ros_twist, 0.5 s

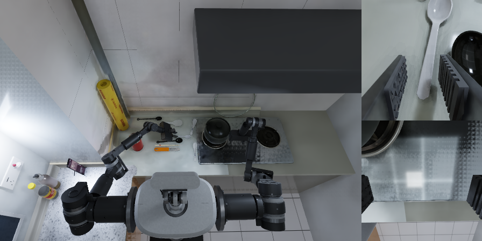R 482 -437 146, 0 0 -100, -3 -100 0, 80. L 609 -1 28, 11 -70 -71, -99 -15 0, 28. Camera -130 -2 1444, 52 -3 -85, -2 -100 2

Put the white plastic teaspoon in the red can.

right_twist: {linear: {x: 0.000, y: 0.000, z: 0.000}, angular: {x: 0.00, y: 0.00, z: 0.00}}
right_gripper: {position: 0.080}
left_twist: {linear: {x: 0.001, y: 0.000, z: -0.010}, angular: {x: 0.00, y: 0.00, z: 0.00}}
left_gripper: {position: 0.028}
